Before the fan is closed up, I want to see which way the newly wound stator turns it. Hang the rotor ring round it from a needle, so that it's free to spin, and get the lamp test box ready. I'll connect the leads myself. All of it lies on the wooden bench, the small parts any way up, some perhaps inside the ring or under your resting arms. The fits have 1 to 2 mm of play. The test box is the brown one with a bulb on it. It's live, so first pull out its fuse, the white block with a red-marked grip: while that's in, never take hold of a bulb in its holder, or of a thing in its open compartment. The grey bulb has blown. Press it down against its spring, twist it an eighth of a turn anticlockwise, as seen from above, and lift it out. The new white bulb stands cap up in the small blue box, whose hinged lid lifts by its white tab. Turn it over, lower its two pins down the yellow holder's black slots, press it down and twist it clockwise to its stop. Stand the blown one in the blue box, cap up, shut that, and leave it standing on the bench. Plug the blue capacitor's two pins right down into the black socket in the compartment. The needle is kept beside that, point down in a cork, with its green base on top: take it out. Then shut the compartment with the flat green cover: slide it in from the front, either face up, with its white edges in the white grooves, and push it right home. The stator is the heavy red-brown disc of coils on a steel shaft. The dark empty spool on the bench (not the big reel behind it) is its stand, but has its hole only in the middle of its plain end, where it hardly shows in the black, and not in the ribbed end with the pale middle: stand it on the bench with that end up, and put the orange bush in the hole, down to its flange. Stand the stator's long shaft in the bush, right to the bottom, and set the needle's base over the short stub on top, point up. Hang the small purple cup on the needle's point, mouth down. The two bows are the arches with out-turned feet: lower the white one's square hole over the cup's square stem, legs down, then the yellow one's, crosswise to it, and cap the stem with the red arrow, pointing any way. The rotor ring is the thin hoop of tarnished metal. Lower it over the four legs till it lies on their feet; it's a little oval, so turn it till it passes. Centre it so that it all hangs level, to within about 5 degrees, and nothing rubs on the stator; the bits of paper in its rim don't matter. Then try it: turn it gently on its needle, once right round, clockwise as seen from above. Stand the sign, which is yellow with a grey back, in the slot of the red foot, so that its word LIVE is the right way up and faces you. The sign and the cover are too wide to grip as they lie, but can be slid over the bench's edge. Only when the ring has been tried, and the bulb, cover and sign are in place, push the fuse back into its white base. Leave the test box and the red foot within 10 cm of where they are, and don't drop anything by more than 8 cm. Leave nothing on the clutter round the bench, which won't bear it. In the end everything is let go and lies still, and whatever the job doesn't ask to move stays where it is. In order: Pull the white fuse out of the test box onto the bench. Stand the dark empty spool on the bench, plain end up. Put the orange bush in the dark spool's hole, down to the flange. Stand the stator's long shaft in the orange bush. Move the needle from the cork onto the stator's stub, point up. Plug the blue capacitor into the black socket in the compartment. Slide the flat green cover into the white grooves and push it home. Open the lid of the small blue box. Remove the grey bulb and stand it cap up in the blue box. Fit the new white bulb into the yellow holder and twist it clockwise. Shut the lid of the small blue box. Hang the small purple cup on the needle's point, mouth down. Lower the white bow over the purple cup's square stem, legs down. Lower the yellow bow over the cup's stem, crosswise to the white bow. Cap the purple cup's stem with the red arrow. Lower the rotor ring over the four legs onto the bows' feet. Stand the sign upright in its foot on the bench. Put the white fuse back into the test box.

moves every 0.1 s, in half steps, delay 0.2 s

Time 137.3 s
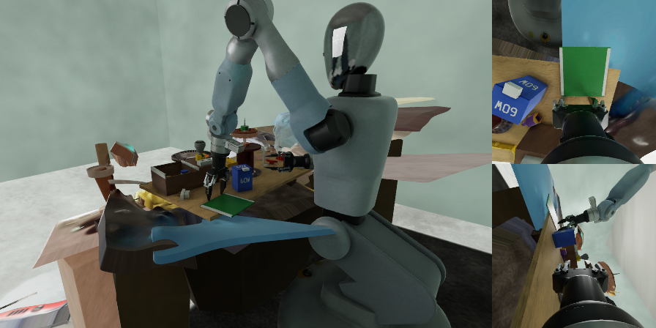C517 R518580538401502490496401517047e648531591 L470604491482598508440495420071e501461429

L505504493
L500500500500500500500
hold
L500498498
L500496498
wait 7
L499482496
L497464493
L483452468511490498475
